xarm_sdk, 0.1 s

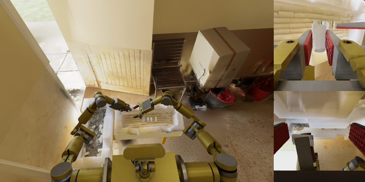R 505 49 277, 1 75 -66, -100 0 -1, 82. L 531 90 286, 13 -55 -82, 0 -83 56, 18. Camera -112 16 1328, 63 0 -77, -4 -100 -3
right.set_servo_cartesian([505.1, 48.8, 277.3, -179.0, 48.8, -89.2])
right.set_gripper_position(842)
left.set_servo_cartesian([531.4, 90.0, 285.7, 145.9, -6.3, 4.5])
left.set_gripper_position(187)

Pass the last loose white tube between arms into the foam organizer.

right.set_servo_cartesian([505.4, 47.4, 275.2, -179.1, 48.7, -89.4])
right.set_gripper_position(845)
left.set_servo_cartesian([505.0, 67.2, 277.5, 146.1, -4.8, 3.4])
left.set_gripper_position(48)
